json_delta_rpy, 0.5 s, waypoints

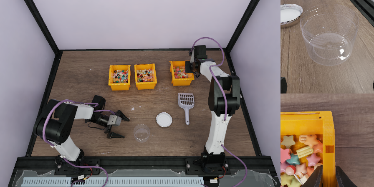R 547 -290 66, 59 1 -81, 2 -100 -1, 10. L 176 89 42, -22 -89 -41, -97 24 -1, 87. Camera -169 5 945, 52 0 -85, 0 -100 -1

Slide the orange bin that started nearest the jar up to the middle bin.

{"right": {"position": {"x": -14.0, "y": 66.6, "z": -0.5}, "rotation": {"roll": 0.0, "pitch": -0.2, "yaw": 0.0}, "grip": 0.00}, "left": {"position": {"x": -0.2, "y": 0.1, "z": 0.0}, "rotation": {"roll": 0.0, "pitch": -0.1, "yaw": 0.0}, "grip": 1.00}}
